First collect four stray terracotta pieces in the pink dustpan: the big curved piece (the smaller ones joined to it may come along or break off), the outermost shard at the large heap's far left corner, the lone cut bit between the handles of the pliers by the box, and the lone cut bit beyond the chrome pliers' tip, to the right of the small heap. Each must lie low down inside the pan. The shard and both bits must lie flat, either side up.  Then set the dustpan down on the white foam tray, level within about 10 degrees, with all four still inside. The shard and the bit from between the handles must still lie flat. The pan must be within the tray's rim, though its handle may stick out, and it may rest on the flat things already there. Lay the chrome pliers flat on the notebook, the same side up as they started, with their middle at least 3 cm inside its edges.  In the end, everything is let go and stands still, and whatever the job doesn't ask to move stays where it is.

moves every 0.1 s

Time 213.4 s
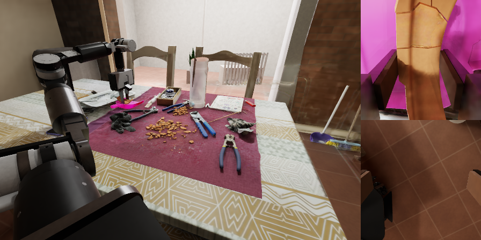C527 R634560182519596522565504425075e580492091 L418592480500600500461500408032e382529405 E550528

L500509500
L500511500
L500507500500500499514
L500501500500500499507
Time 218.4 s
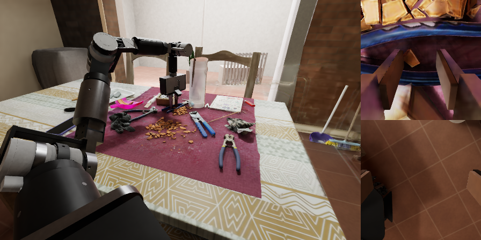C527 R634560182519596522565504424075e580492091 L487595471501600500427501431027e432514408 E550528

L502502506500503500500
L502502505500503500500
L501504502
L500505500
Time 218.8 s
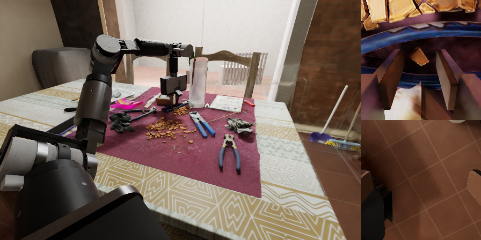C527 R634560182519596522565504424075e580492091 L488596472501600500425501434027e434515408 E550528

L500503500500500501495
L500501500500500501495
L500501500500500500495
L500501500500500500495
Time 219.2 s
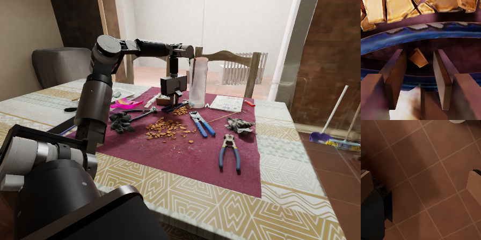C527 R634560182519596522565504425075e580492091 L488597472501600500425500434022e434515409 E550528

L500500500500500500495
L499500500500499500495
L500501501500499500495
L500500501500500500495
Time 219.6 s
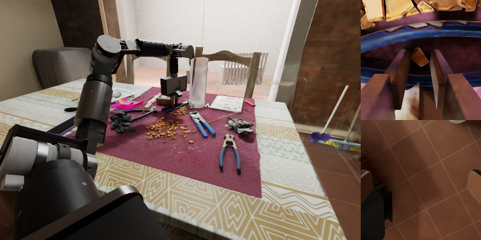C527 R634560182519596522565504425075e580492091 L488597472501600500425500434016e434515409 E550528

L500500500500500500495
L500501500500500500495
L500500500500500500495
L500500500500500500495
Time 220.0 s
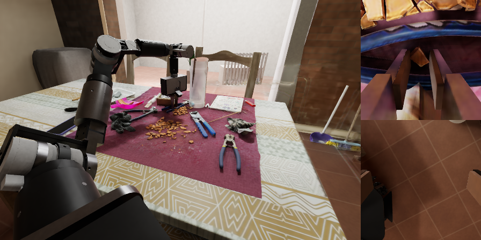C527 R634560182519596522565504424075e580492091 L488597472501600500425500434015e434515408 E550528

L500494500500500500508
L500488500
L500492500
L500492500
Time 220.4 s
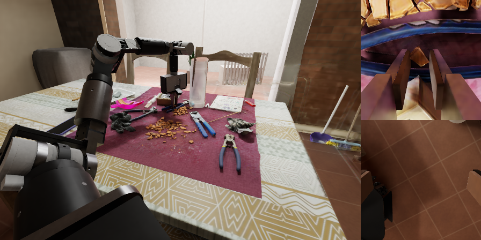C527 R634560182519596522565504424075e580492091 L487594472500600500425500434015e435514408 E550528

L500487500
L501486500
L501487500
L500491501
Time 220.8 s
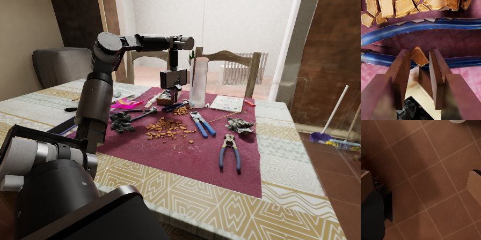C527 R634560182519596522565504424075e580492091 L487588472500600500425500434015e436513407 E550528

L500491501
L501487500
L501486500
L500492500
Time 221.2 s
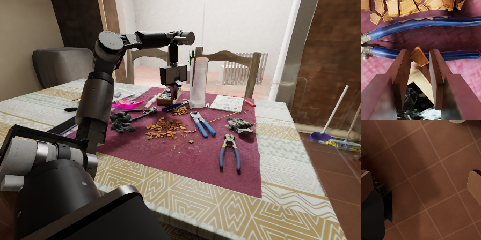C527 R634560182519596522565504424075e580492091 L487583473500600500425500434015e437512406 E550528

hold
hold
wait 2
L483496508501496500500e488500501
L439489524502486500500e462500504
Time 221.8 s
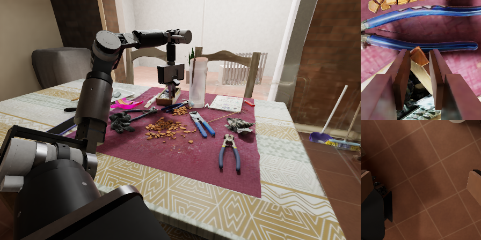C527 R634560182519596522565504424075e580492091 L480582476500600501429501429015e432512407 E550528

L395489534502476499500e436504505
L379498529500473499500e426512504
L395509516498477499500e436518503
L435512506498485499500e459515501
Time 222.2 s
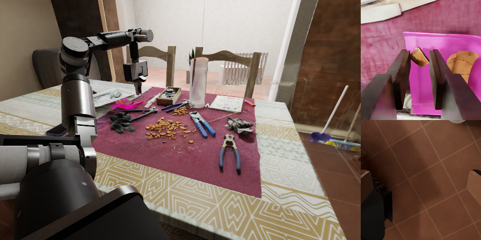C527 R634560182519596522566504425075e580492091 L434582486500600501458501409015e406517408 E550528

L477506501499494499500e485506500
L497501500
hold
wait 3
L501506500
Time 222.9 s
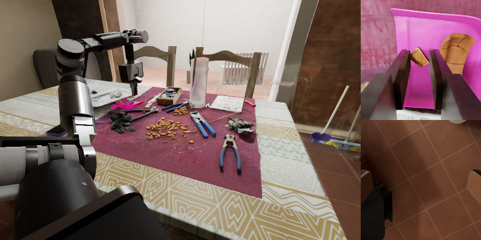C527 R634560182519596522565504424075e580492091 L431583486501600500461501408015e403518408 E550528

L502512500
L501513499
L501513499
L501513499
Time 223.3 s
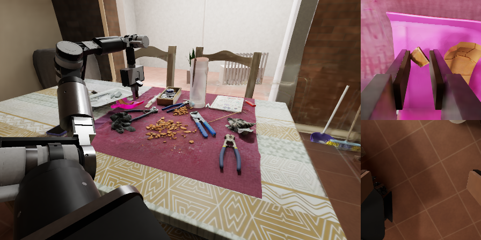C527 R634560182519596522565504424075e580492091 L432589486501600500461501408015e401520408 E550528

L500513499
L500513500
L500510500
L500509499
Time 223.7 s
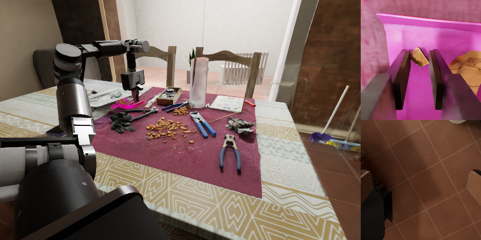C527 R634560182519596522565504424075e580492091 L432594485501600500461501408015e399521409 E550528

L500511500
L500507500500500501514
L500502500500500501507
hold
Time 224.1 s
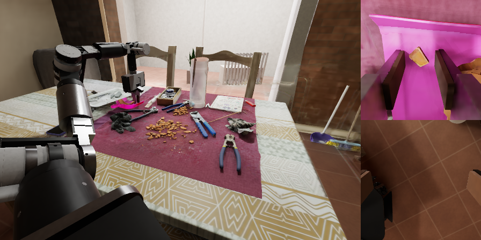C527 R634560182519596522565504424075e580492091 L432596485500600500461500408024e398522409 E550528

hold
hold
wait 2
L500494500
L500488500
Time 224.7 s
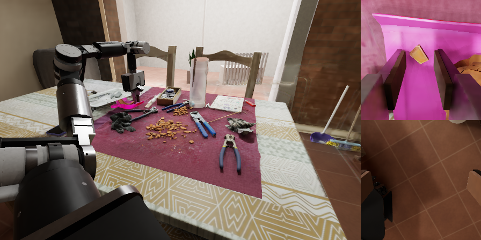C527 R634560182519596522565504424075e580492091 L432594485500600500461500408023e399521409 E550528

L500487500
L500487500
L500487500
L500488500
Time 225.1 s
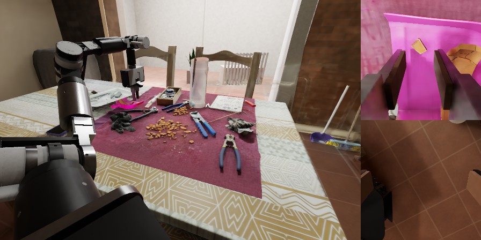C527 R634560182519596522565504424075e580492091 L432588485500600500461500408023e401519408 E550528

L501487500500500500505
L501487500500500500505
L500488501
L500494500
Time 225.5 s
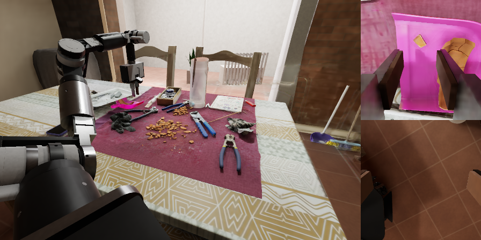C527 R634560182519596522565504424075e580492091 L432583485500600500461500408027e403517408 E550528

hold
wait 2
L505500498500503500500
L511500495500506500500
L512500494500506500500
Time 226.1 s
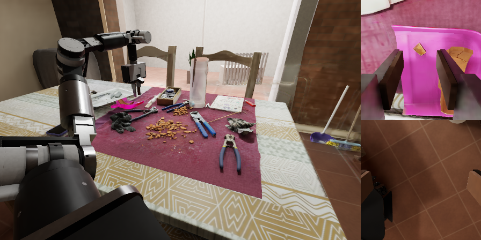C527 R634560182519596522565504424075e580492091 L435583484500600500456500410027e403517407 E550528

L508500496500504500500
L508500495500505500500
L511500494500507500500
L512499494500507500500
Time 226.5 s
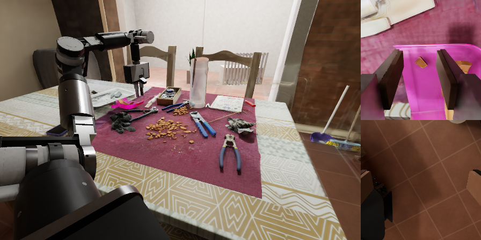C527 R634560182519596522565504424075e580492091 L439583482500600500448500414027e404516407 E550528

L512500494500506500500
L512501494500506500500
L508500495500505500500
L508500495500505500500
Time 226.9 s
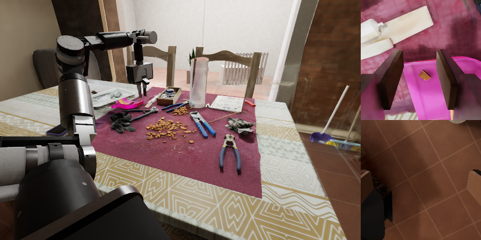C527 R634560182519596522565504424075e580492091 L444583479500600500441500419027e404515406 E550528

L511500494500506500500
L512500494500507500500
L512500494500507500500
L512501494500507500500
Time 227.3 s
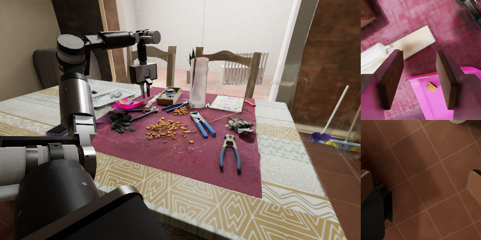C527 R634560182519596522565504424075e580492091 L449583477500600500433500426027e405514406 E550528

L509501496500505500500
L509500495500504500500
L511500494500506500500
L512500494500507500500
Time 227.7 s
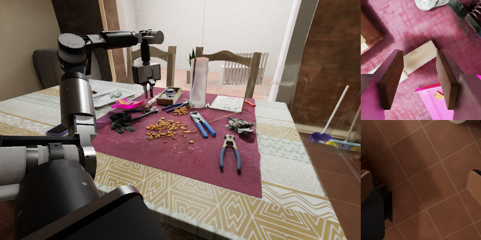C527 R634560182519596522565504424075e580492091 L454583474500600500427500431027e406514406 E550528

L512501493500507500500
L512501493500507500500
L508500496500504500500
L508500496500504500500
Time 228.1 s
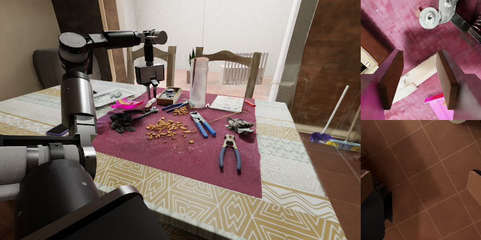C527 R634560182519596522565504424075e580492091 L458583472500600501422500438027e408513406 E550528

L511501494500506500500
L512501494499507500500
L512500494499507500500
L512500494500506500500
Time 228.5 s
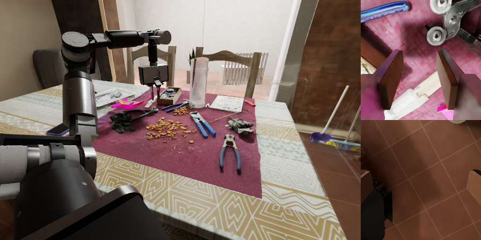C527 R634560182519596522565504424075e580492091 L463583469500600500416500446027e410512406 E550528

L509501496500505500500
L509501496500505500500
L512500495500506500500
L513500494500506500500
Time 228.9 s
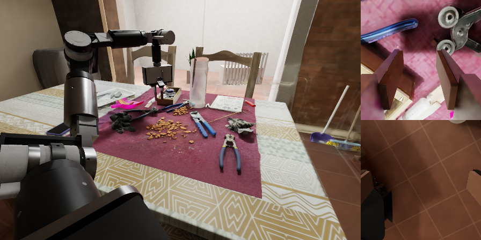C527 R634560182519596522565504424075e580492091 L468583467500600500412500453027e412512406 E550528

L512501494500506500500
L512501495500507500500
L510500496500505500500
L510500496500505500500
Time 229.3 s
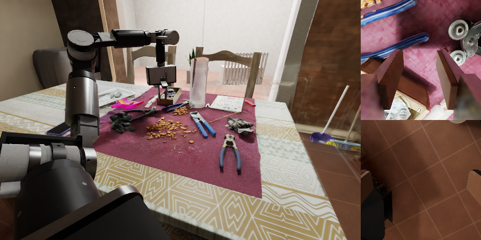C527 R634560182519596522565504424075e580492091 L473583465500600500408500461027e415511406 E550528

L512501495500506500500
L513501495500506500500
L513500496500507500500
L512501496500506500500
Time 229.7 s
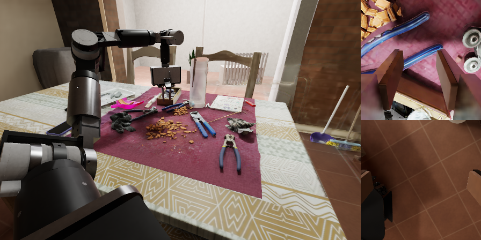C527 R634560182519596522565504424075e580492091 L479583464501600500404501470027e418511406 E550528

L511501496500505500500
L511500496500506500500
L512500496500506500500
L513501496500505500500
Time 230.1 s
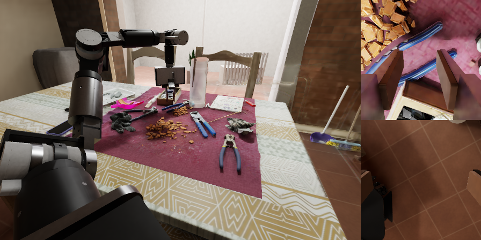C527 R634560182519596522565504424075e580492091 L484583462501600500402501479027e422511406 E550528

L513501496500506500500
L513501496500506500500
L513501496500506500500
L507500498500503500500
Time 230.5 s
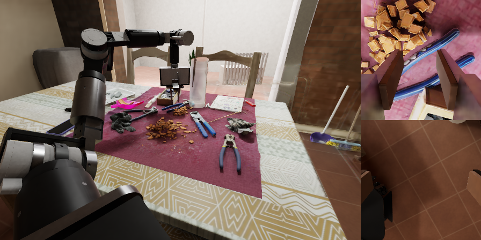C527 R634560182519596522565504424075e580492091 L489583460501600500401501487027e426510406 E550528

L508500499500503501500
L512500498500505500500
L513501497500505500500
L513501497500506500500
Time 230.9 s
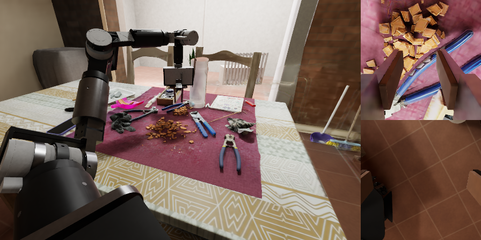C527 R634560182519596522565504424075e580492091 L494583459501600500400501494027e430511406 E550528

L514501497500506500500
L513501497500505500500
L510501498500504500500
L510500499500504500500
